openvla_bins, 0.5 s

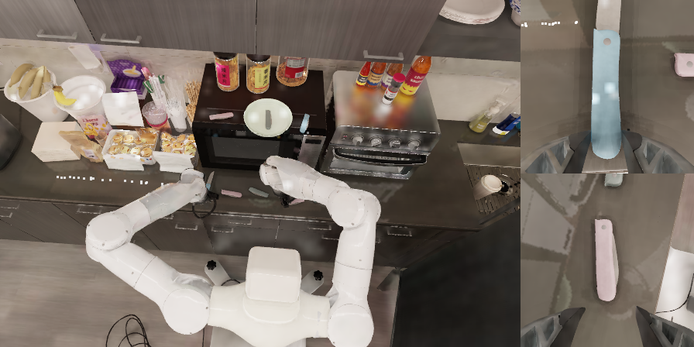R 109 99 1259, 21 41 89, 14 89 -44, 37. L -236 110 1296, 0 25 97, 99 12 -4, 20. Camera 1216, 2 -50 -87

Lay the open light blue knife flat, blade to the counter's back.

126 131 137 124 136 112 128 128 134 138 128 128 129 0
